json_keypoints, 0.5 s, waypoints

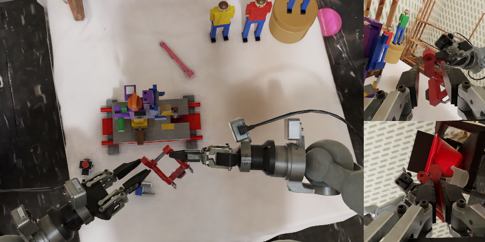R 313 -6 242, 28 96 0, 30 -9 -95, 10. L 304 60 245, 35 -94 -1, -83 -32 46, 26. Camera 107 33 1359, 23 -6 -97, -25 -97 0
{"right": {"points": [279.7, -121.3, 241.8, 308.9, -4.8, 256.0, 317.7, -7.4, 227.5]}, "left": {"points": [262.1, 172.7, 247.1, 285.4, 53.1, 256.0, 323.3, 67.7, 234.9]}}

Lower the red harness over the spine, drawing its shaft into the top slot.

{"right": {"points": [279.7, -121.2, 241.9, 310.4, -5.1, 251.3, 316.3, -6.9, 232.3]}, "left": {"points": [264.9, 165.8, 246.3, 298.8, 50.3, 249.3, 315.4, 56.7, 240.1]}}
